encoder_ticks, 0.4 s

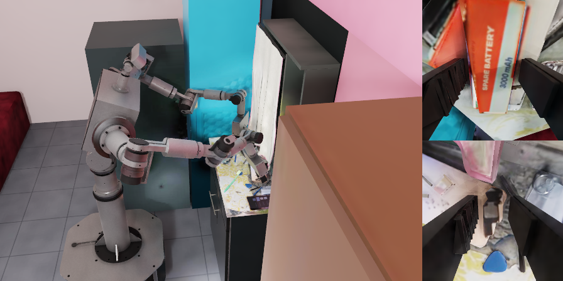R joints 5 83 31 -31 50 64 33, 590 -51 30, 36 9 -93, 25 -97 0, 34. L joints 5 81 -69 -44 -30 97 -2, 550 287 20, 1 -1 -100, -53 -85 1, 60. Camera 138 -1490 1265, 11 82 -56, 99 -14 0
2104,2995,2402,1696,2614,2771,2423,34,2101,2966,1265,1543,1703,3156,2031,60

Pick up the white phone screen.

2103,2996,2403,1698,2614,2769,2422,26,2101,2966,1265,1543,1703,3156,2031,56
